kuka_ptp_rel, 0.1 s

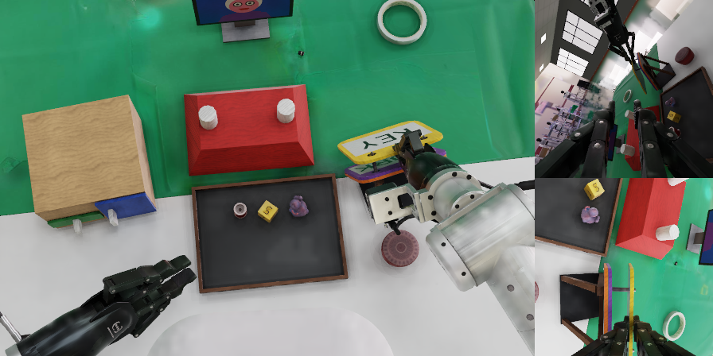R joints 30 37 -115 105 26 -70 18, 458 -251 174, 52 4 -85, 84 17 52, 5. L joints -4 -59 128 -76 5 -59 -63, 293 106 266, 48 -86 -17, -51 -11 -85, 23. Camera 139 1 1314, 25 -3 -97, -11 -99 0

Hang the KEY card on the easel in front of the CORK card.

R: PTP_REL {A1 0.03, A2 0.02, A3 0.02, A4 -0.10, A5 0.03, A6 0.14, A7 -0.05}
R: GRIP(0.0)
L: GRIP(23.6)
